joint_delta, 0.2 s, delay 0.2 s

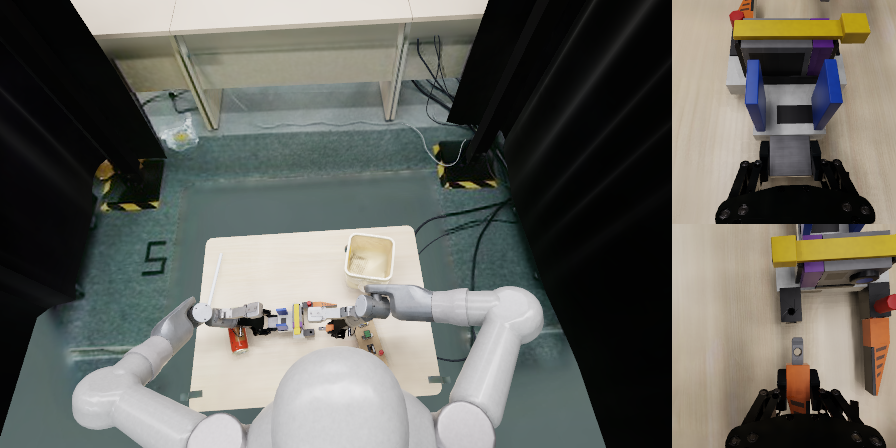R joints 83 34 -116 -107 63 34 12, 312 11 69, 0 48 -88, 100 -3 -1, 20. L joints -72 61 120 -79 -49 -23 -46, 351 212 27, 1 -77 -64, -100 -2 1, 36. Camera 48 -8 1299, 46 -1 -89, -6 -100 -2

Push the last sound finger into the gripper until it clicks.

R480478482534470464515480 L500500500500500500500464
